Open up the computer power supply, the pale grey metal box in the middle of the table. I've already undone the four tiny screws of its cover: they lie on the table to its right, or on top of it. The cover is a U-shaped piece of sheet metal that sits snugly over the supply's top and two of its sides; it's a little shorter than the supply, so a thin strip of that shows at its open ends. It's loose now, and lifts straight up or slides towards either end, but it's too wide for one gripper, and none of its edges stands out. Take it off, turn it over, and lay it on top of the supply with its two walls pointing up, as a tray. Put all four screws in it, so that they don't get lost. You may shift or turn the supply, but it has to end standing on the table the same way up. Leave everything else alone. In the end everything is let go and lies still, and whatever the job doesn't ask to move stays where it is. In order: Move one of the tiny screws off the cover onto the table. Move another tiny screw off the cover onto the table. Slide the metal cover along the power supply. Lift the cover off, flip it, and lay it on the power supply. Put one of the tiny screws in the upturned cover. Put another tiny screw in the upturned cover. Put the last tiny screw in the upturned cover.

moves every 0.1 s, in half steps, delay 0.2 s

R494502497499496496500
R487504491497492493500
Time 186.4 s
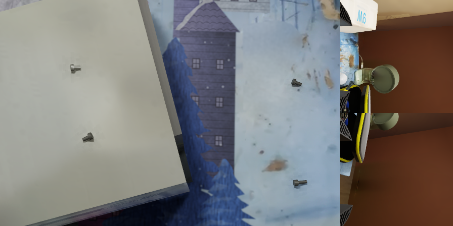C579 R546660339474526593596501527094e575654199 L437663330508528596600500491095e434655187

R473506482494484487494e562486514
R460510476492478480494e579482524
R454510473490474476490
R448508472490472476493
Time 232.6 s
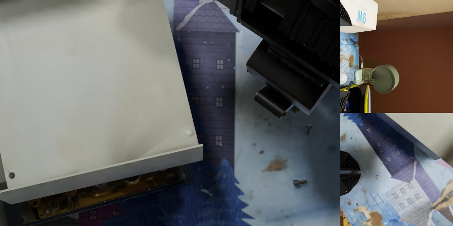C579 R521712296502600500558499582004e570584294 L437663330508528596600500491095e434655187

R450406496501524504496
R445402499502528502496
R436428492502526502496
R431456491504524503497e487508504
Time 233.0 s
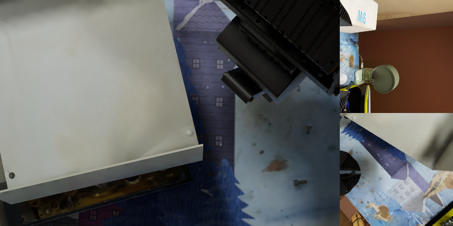C579 R513695294501600499572500569004e573580294 L437663330508528596600500491095e434655187

R443474481500516502497e487520504
R441490478497516504496
R438498482500516502496
R444502483500512502497
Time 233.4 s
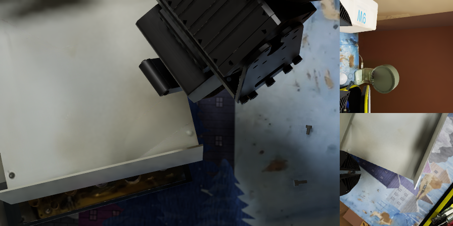C579 R502689293501600500582499557004e570580294 L437663330508528596600500491095e434655187

R456502487500510502496e485540501
R469500492500508502496e498544500
R473504491498508502496
R476504495500506502497
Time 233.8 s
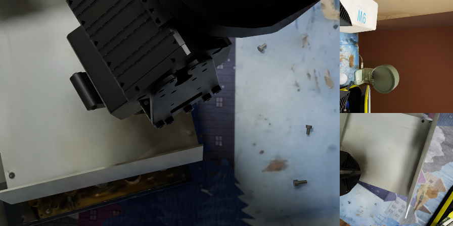C579 R494689290501600501586499552004e565584295 L437663330508528596600500491095e434655187

R479506494500504502497
R483504495500504502497e501536496
R482504497500506500497e505542495
R485504495
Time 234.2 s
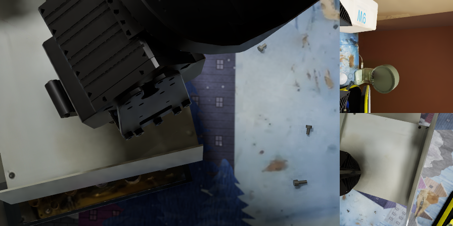C579 R490691289501600501587499549004e564589295 L437663330508528596600500491095e434655187

R488506498
R494508501
R496506499e507520497
Re509516498
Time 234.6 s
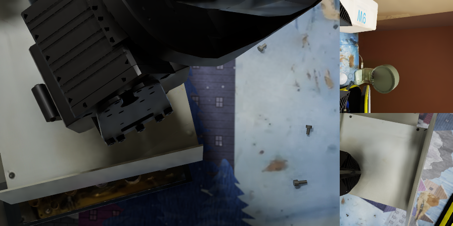C579 R488693289501600501588499547004e564594294 L437663330508528596600500491095e434655187

R496498499
hold
hold
hold
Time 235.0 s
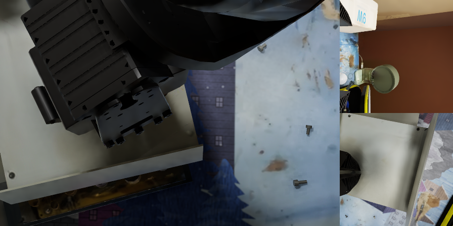C579 R488693289500600501588499547004e564596294 L437663330508528596600500491095e434655187

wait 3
R500500500500500500515
R500500500500500500515
R500500500500500500512
R500500500500500500505
hold
hold
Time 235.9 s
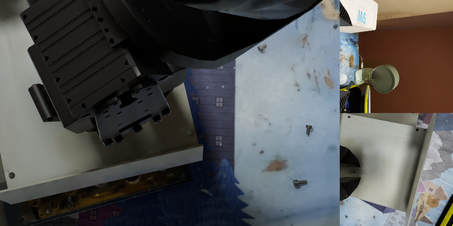C579 R488693289500600501588499547017e564596294 L437663330508528596600500491095e434655187

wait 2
R500496500
R500494500
R502486500
R506482499e517506497
R522480502500506500500e538510495
R536484501500510502500
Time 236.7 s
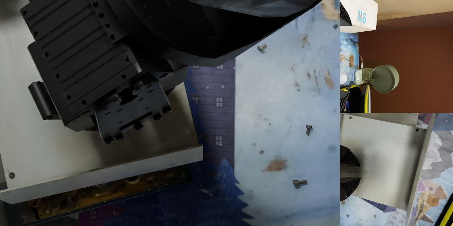C579 R489691289501600501589499546017e567596293 L437663330508528596600500491095e434655187

R555488502500514502500
R567492503500518500500
R552496504500514500500
R549512497500512500506
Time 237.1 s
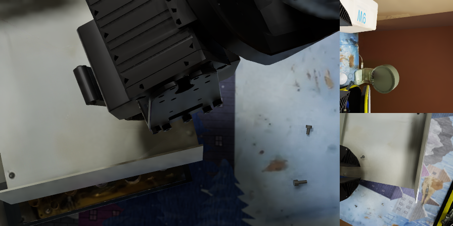C579 R499688290500600500593500536017e577596291 L437663330508528596600500491095e434655187

R558526495500518500506
R555530490498516500500
R545536486500514500500
R541540488500514500500
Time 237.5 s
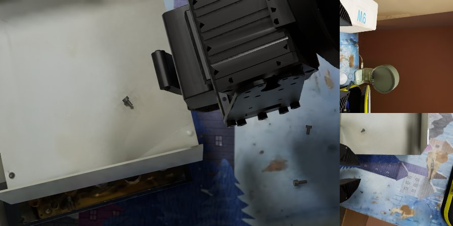C579 R509691290499600500596501526022e587597288 L437663330508528596600500491095e434655187

R538542483498512500500
R529532489500510500500
R522524490498508500500
R518520491498506500500
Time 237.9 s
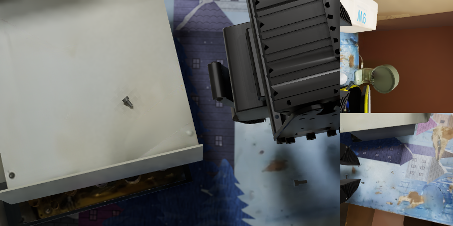C579 R516698289499600501599501516023e594600284 L437663330508528596600500491095e434655187

R515518495500506498500
R515516497
R511512494500502500500e511514488
R511512496500504500500e512514488
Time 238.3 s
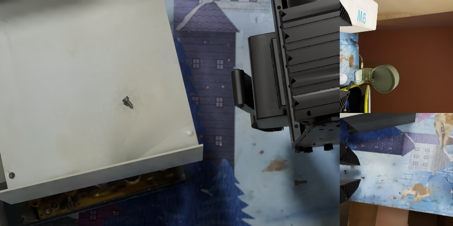C579 R520702288499600500599501512023e596602282 L437663330508528596600500491095e434655187

R509512496
R508510500500504500500
R508508500
R504504499
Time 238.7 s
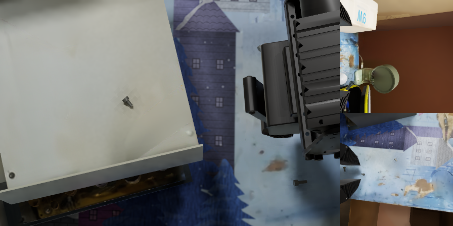C579 R522705287499600500600501509023e598604281 L437663330508528596600500491095e434655187

hold
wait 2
R502508498
R502516498
R501524496
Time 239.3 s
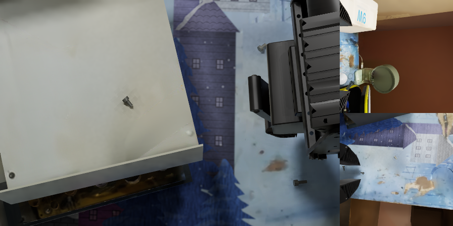C579 R522706287499600500600501508023e598605280 L437663330508528596600500491095e434655187

R501528496
R503526496
R502520498
R500516498
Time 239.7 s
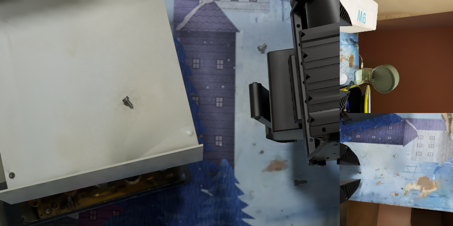C579 R523711287499600500600501508023e597607280 L437663330508528596600500491095e434655187

R500516498
R500516498
R500514498
R498510498
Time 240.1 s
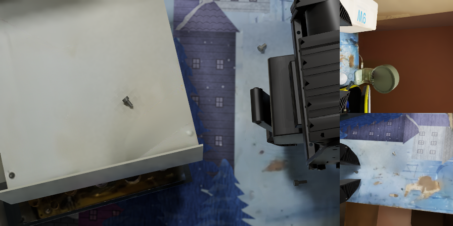C579 R523714287499600500600501508023e596608280 L437663330508528596600500491095e434655187

R498508498
R500504500500500500477
R500502500500500500477
R500500500500500500485
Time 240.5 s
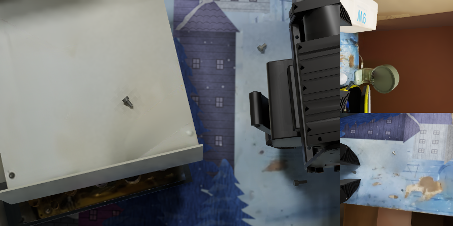C579 R523715286499600500600501508015e596609280 L437663330508528596600500491095e434655187

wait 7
R500498498
R500494498
R498484500
R498474502
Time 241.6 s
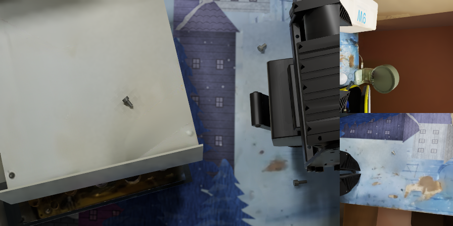C579 R523715286499600500600501508004e596609280 L437663330508528596600500491095e434655187

R484452511502506500497
R473434515502510500497
R457414522502514502497
R451406523502516502497
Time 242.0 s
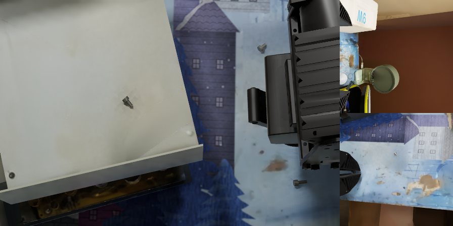C579 R521707287501600499600499504004e596607281 L437663330508528596600500491095e434655187

R436416524504516503497e472492519
R428432523502518502497e457498522
R424460516500516502497
R425480518502514502497
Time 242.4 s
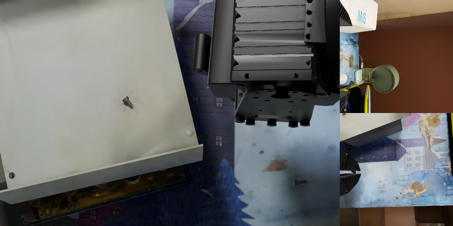C579 R510691291500600499600499490004e591605284 L437663330508528596600500491095e434655187

R438490512500512502497
R445496512500510500497
R447502512500510500497
R454502507500508500497
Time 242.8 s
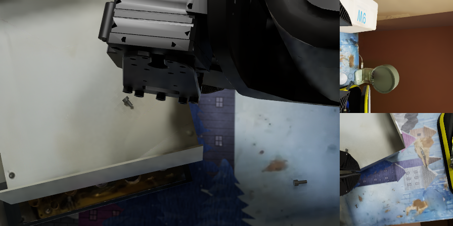C579 R498689293500600500598500482004e581606288 L437663330508528596600500491095e434655187

R464502507500506500497e462498509
R470500506500506500497e470494508
R480502508
R485506505
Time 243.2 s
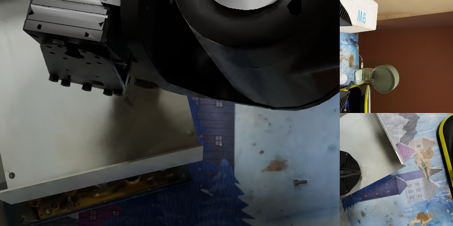C579 R489690294500600499597500477004e572608290 L437663330508528596600500491095e434655187

R487508504500502500497
R487506502
R489506502500504500497
R494508501
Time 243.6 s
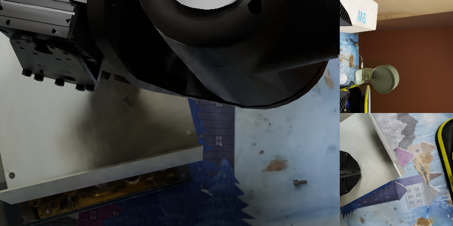C579 R486691295500600500597500476004e568609290 L437663330508528596600500491095e434655187

R498510502
R500506502
hold
hold
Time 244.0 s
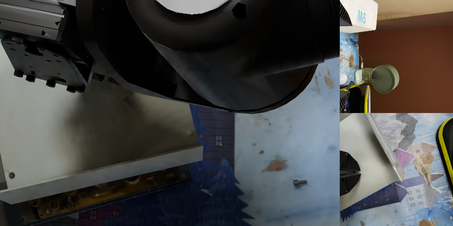C579 R485693295500600500597500474004e566609290 L437663330508528596600500491095e434655187

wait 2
R498498500500498500515
R498498500500498500515
R500498502500500500512
R500498502500500500505
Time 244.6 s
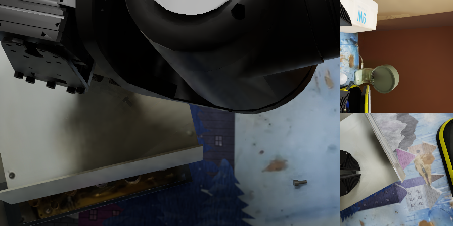C579 R485693295500600500597500475013e566609290 L437663330508528596600500491095e434655187

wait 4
R500498500
R500494500
R502488500
R504484501
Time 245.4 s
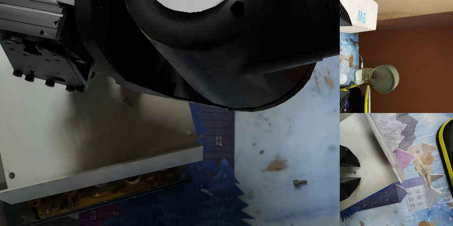C579 R485693295500600500597500475017e567609290 L437663330508528596600500491095e434655187

R524482505
R541484508
R559488511
R567490511
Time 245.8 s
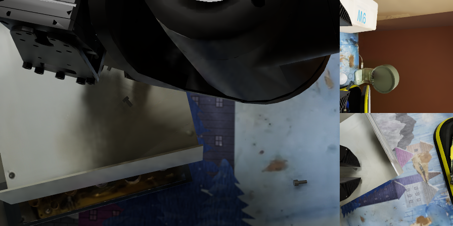C579 R489689297500600500597500474017e571607290 L437663330508528596600500491095e434655187

R563494510
R559508510500500500506
R563522512500500502506
R553522510500500500505
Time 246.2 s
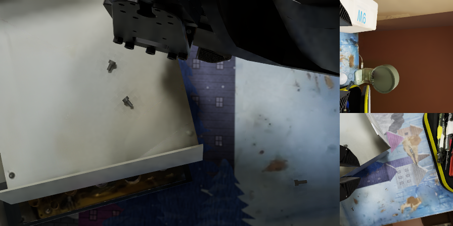C579 R502688299500600500597500475018e583604288 L437663330508528596600500491095e434655187

R535534507
R522544504
R526546505
R521538506
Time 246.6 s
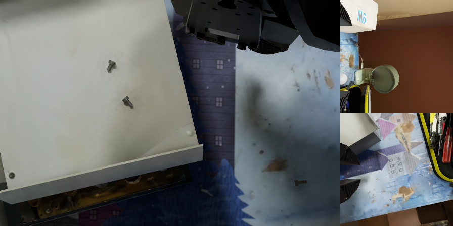C579 R510695302499600500597501475023e589605285 L437663330508528596600500491095e434655187

R515528505
R512524502
R510520502
R508520500
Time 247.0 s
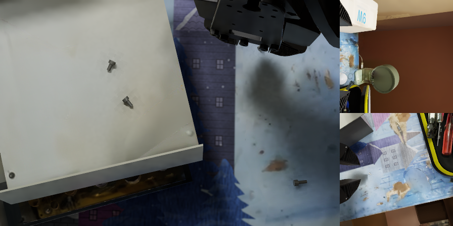C579 R512700303499600500597501475023e590606284 L437663330508528596600500491095e434655187

R506518501
R506518499
R504516499e503516493
R504516499e503514493
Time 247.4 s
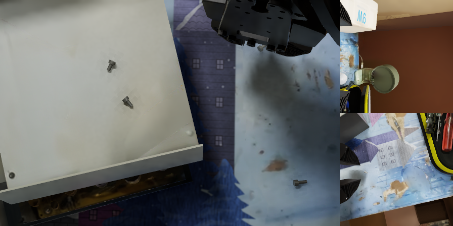C579 R513703303500600500597500474023e590607284 L437663330508528596600500491095e434655187

R502510500
R502504502
R500502498
hold
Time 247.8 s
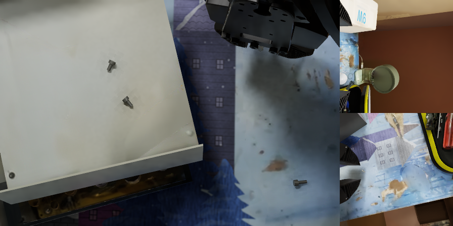C579 R514705304500600500597500474023e589609283 L437663330508528596600500491095e434655187

hold
R500508498
R500514498
R500524498
R500528500
R500526498
